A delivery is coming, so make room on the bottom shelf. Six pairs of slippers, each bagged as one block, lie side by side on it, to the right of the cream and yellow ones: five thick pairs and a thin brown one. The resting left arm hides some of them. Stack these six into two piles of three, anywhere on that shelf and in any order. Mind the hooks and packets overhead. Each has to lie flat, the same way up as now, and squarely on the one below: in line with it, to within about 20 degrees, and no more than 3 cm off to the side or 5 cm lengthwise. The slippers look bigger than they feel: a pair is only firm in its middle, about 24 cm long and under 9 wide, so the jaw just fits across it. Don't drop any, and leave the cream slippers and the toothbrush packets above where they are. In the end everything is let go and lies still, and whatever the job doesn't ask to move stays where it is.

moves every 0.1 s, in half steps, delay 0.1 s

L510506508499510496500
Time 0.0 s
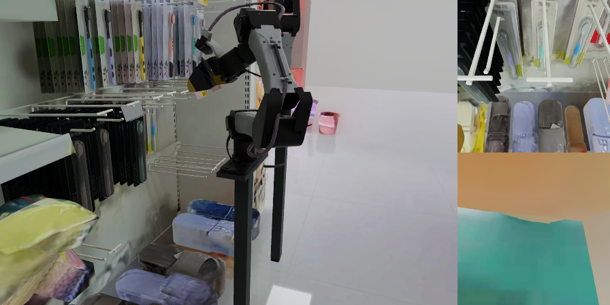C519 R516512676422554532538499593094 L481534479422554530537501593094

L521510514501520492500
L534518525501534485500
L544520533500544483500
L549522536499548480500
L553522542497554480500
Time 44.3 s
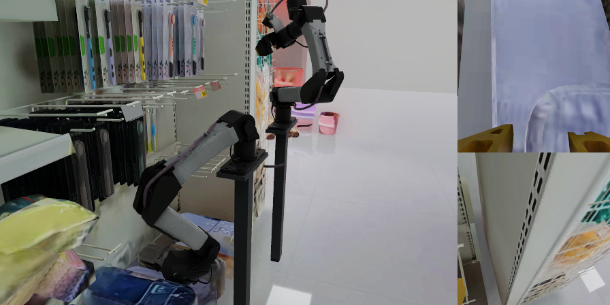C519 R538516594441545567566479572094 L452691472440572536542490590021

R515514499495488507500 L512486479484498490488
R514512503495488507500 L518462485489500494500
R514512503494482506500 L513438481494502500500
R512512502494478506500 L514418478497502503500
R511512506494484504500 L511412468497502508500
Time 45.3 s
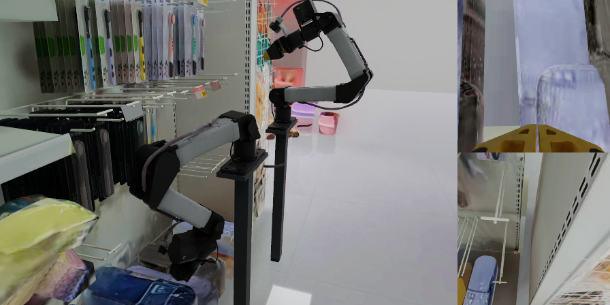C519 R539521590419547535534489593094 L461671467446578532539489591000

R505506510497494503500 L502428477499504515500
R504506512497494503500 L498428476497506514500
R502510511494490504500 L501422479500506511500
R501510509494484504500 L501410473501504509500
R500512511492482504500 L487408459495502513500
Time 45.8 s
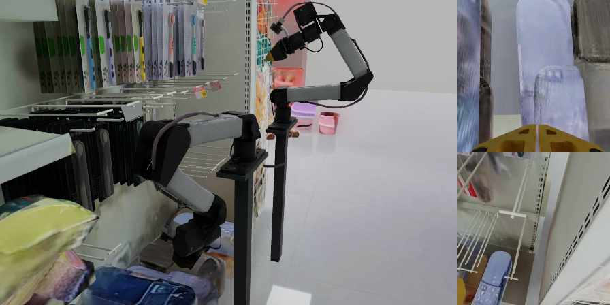C519 R539522589414547520518492598094 L463657462446577535539486591000

R499512510492480504500 L484408460493502513500
R498510512495490502500 L490434475496502511500
R497512514493490502500 L490442475497502509500
R493514513491482501500 L492444476497500508500
R491518507492474499500 L484434467495500509500
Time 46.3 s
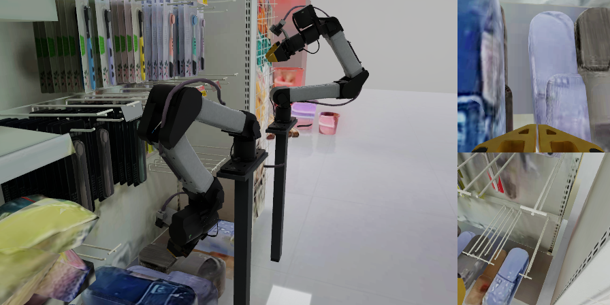C519 R538524588412547499497496600094 L462643456445576534539488591000

R488520509490474499500 L478434456492498510500
R485526505491476495500 L478436454495496507500
R482528502491474495500 L480440455499496504500
R479530494494478492500 L467452439495494502500
R477530487497482490500 L454462422490494503500
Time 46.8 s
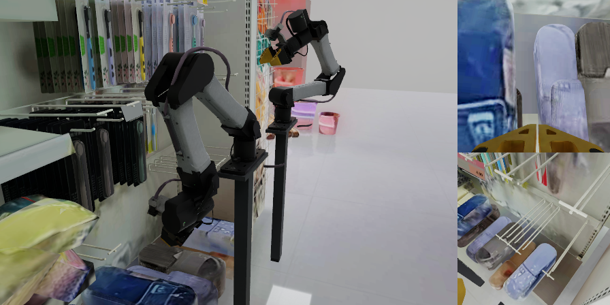C519 R536528585419550470466502594094 L459632451445576535538486591000

R477530487499488491500 L448472413486494503500
R482520496500498494500 L457502429488494504500
R488510504501506498500 L468528448490496503500
R490504509502510501500 L480544467
R490504509502508501500 L488548481
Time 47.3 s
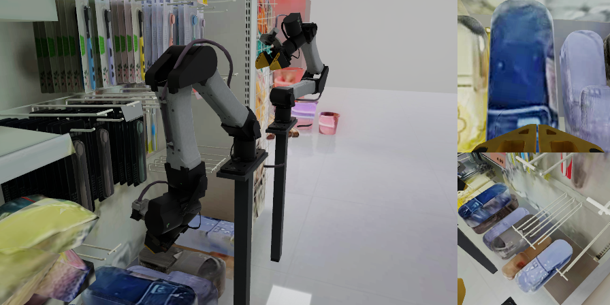C519 R534532582426553459455506589094 L451631438443577528535492593000

R490504509502508501500 L493542489
R491504507502508501500 L494534492
R494504506502506501500 L497530497
R496502505 L498528499
L497526497
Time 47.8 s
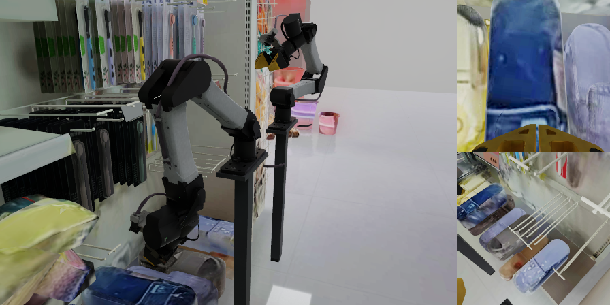C519 R533532583424553462458505591094 L451637437444578528535491593000

L497526497
L497526497
L499524497
L499518497
L497512497
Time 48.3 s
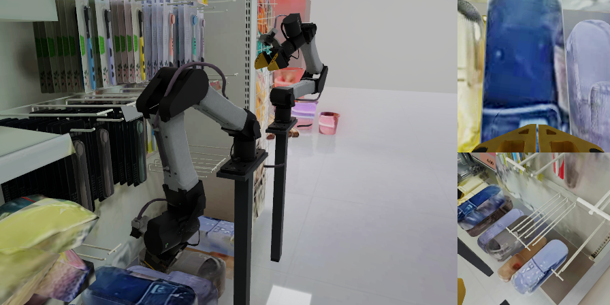C519 R533532583424553463459505591094 L451641438444578529535491593000

L496508494
L496508494
L495508496
L495508496
L498506499
L500504500
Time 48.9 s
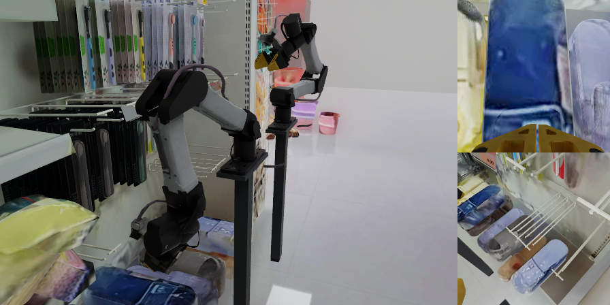C519 R533532583424553463459505591094 L450642437444578528535492593000

hold
hold
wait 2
L509514522504502501500
L520530545507504505500
L532540571513506507500
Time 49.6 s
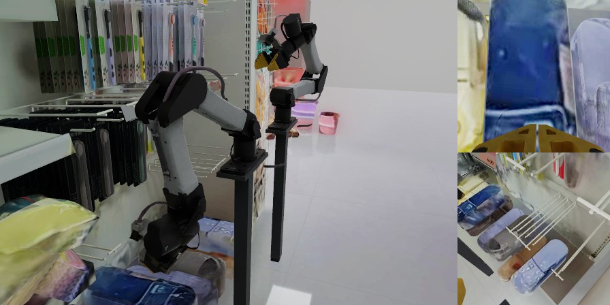C519 R533532583424553463459505591094 L450644437443577527535493593000

L538540590518508509500
L537532592518510509500
L535528591517510511500
L531526592516512510500
L530526596516512510500
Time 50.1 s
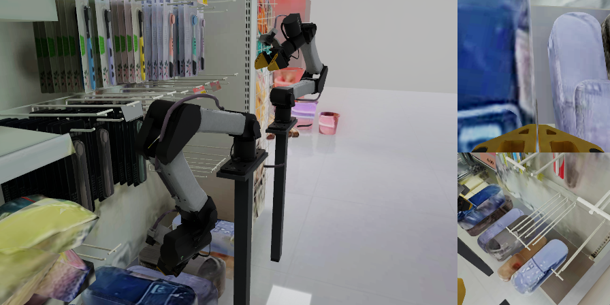C519 R533532583424553463459505591094 L456654450440573533539490592000

L528524599516514508500
L528524601519514507500
L526522599518514504500
L518528593516514502500
L510532586515514499500
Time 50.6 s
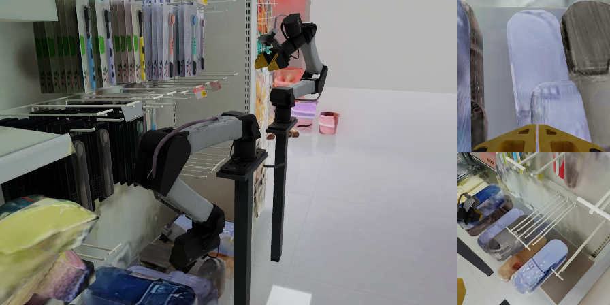C519 R533532583424553463459505591094 L461662468441568544548486587000

L503534582516514497500
L497546567515512493500
L496558554516508491500
L493554538511504493500
L496552522508500494500
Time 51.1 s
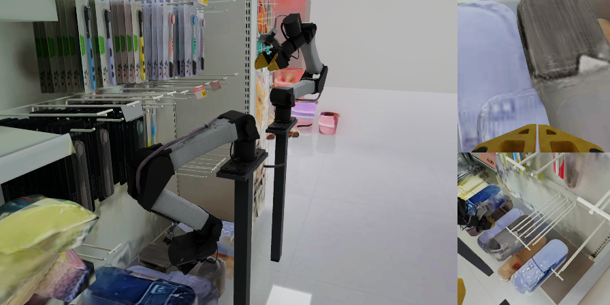C519 R533532583424553463459505591094 L461673482448566554558482579000

L500554511508498496500
L501550503506496496500
L505540504506498496500
L507530505506498496500
L505524504
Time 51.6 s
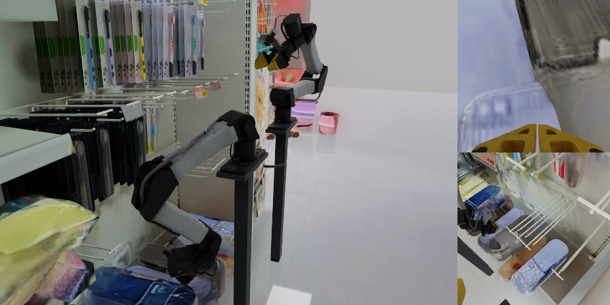C519 R533532583424553463459505591094 L460685483448566555558480579000

L505526504
L505530504
L500520494
L498506482
L493502472
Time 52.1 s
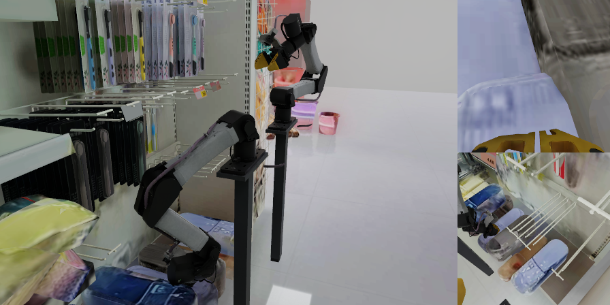C519 R533532583424553463459505591094 L460690483449565557558478578000

L489502460
L485502454494500500500
L479502446490500503500
L473502439489500502500
L470502434488500504500
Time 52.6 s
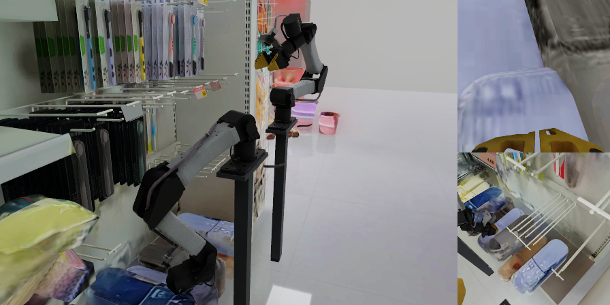C519 R533532583424553463459505591094 L460690481451563560558472577000

L473504446486500503500
L478504456486500503500
L486482467489500500500
L487460470491498501500
L485448469491498501500
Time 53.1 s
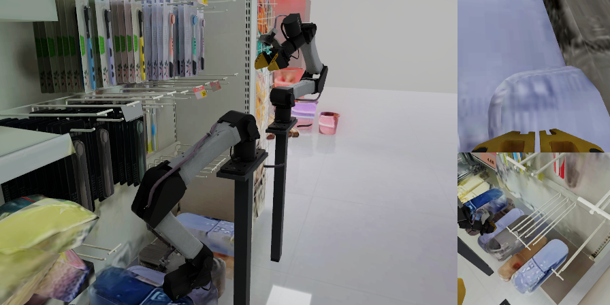C519 R533532583424553463459505591094 L458689477450563559558475577000

L487442476493498502500
L492442480489500502540
L498440482486502503540
L502442484475506504540
L504446484466510505540
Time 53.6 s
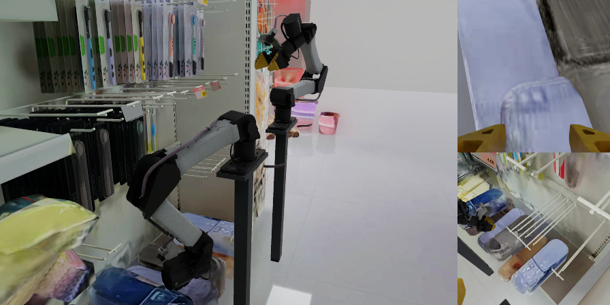C519 R533532583424553463459505591094 L458680475449566555559480578044

L508456488463512504540
L513466494460514500525
L512480496460514498510
L510490495461512497500
L505502491472508496500
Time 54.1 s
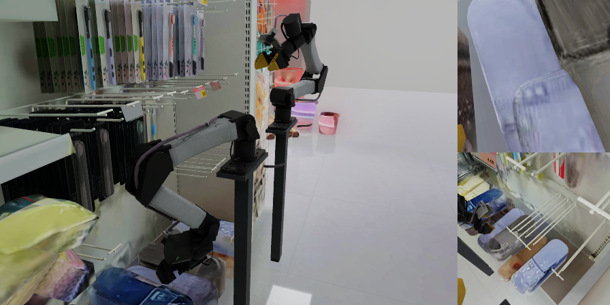C519 R533532583424553463459505591094 L459674474449575542565502576093

L507510492483502494500
L510514495491500495500
L509516499495500496500
L508518501
L504518499
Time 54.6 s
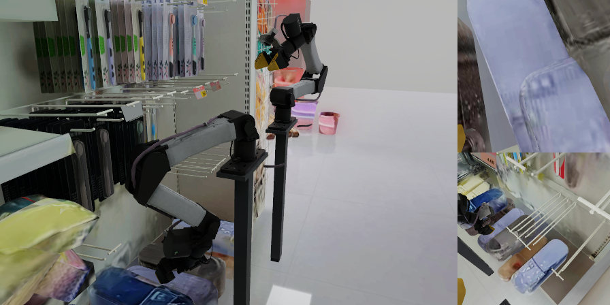C519 R533532583424553463459505591094 L459676474451579536567509573093

L504516499
L504510499
L506504500
L506500500
L506500502
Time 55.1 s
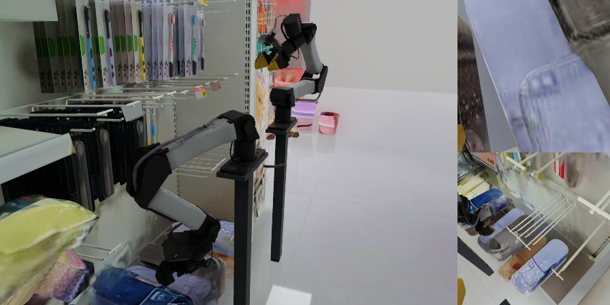C519 R533532583424553463459505591094 L459679473450579535567510573093

L506500502
L506500502
L506500502
L506500502
L506498502
L506498502
L504498501
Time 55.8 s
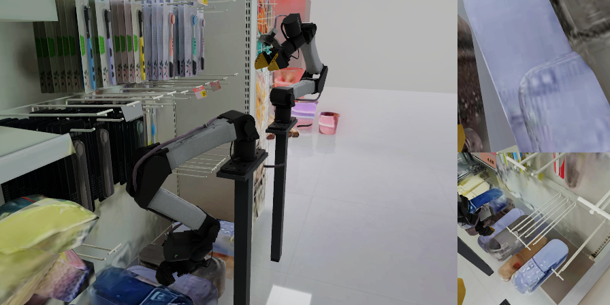C519 R533532583424553463459505591094 L459679473451580535567510573093

hold
hold
hold
hold
hold
hold
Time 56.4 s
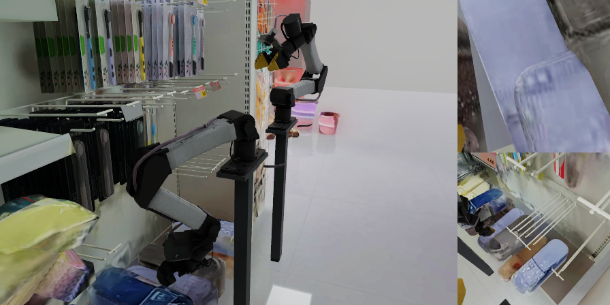C519 R533532583424553463459505591094 L460679474452580535567509573093

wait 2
L495498507502504505460
L494498517506508508460
L493500525511512510460
L494502534514514514460
L492508540515516516460
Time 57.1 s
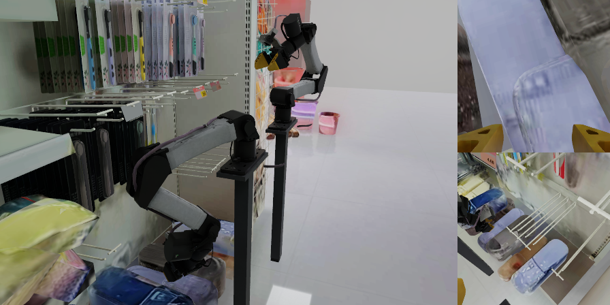C519 R533532583424553463459505591094 L460678475451579538569509572033

L495514543518518515477
L495524532515514512500
L493532521509508510500
L495540515506506508500
L501544515505504504500
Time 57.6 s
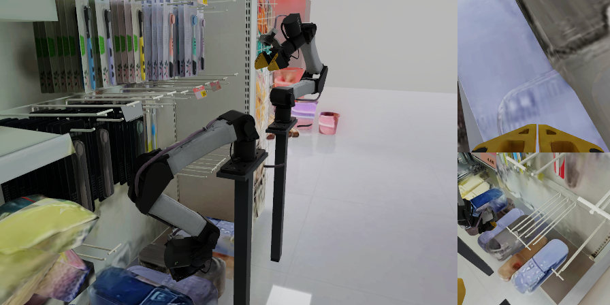C519 R533532583424553463459505591094 L459682479449573545573509567000

L500538511505502504500
L499532510505502504500
L499536510
L499542508
L495532496499500502500
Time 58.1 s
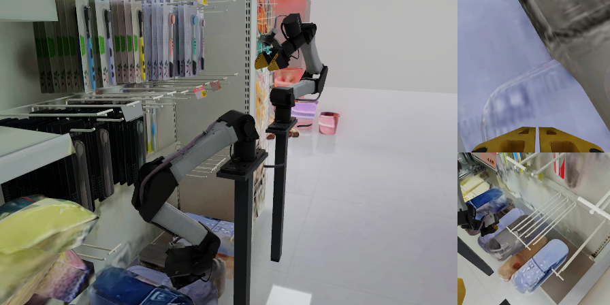C519 R533532583424553463459505591094 L459690479449573546574509567000

L491518484496496501500
L492516469490492499500
L487516459486490497500
L480516448482488498500
L474516437478486496500
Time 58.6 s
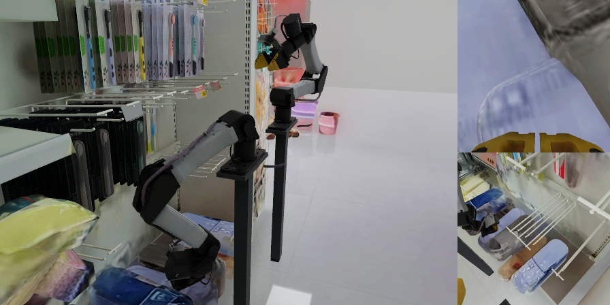C519 R533532583424553463459505591094 L458691480448571547574509567000

L469516427473486497500
L462516416470484496500
L466518424470486496500
L470516434473488497500
L476494443475488498500
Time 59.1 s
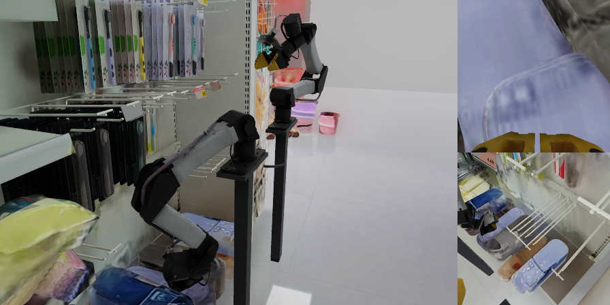C519 R533532583424553463459505591094 L457691476448573543572510569000

L477472445477490498500
L478460450479490499500
L477456462487492502500
L489454477494494500540
L502450488499494497540
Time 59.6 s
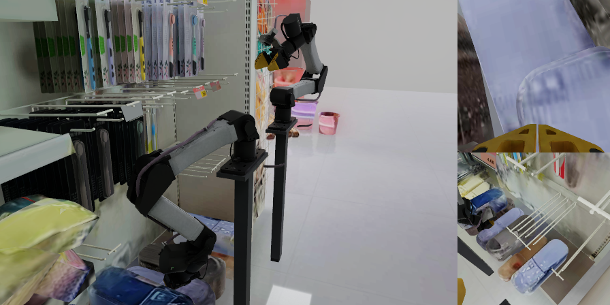C519 R533532583424553463459505591094 L456685471449579535570514570008

L513446498500492494540
L519448507502490488540
L510474501501490492540
L496496494497492497526
L486510491496494501510
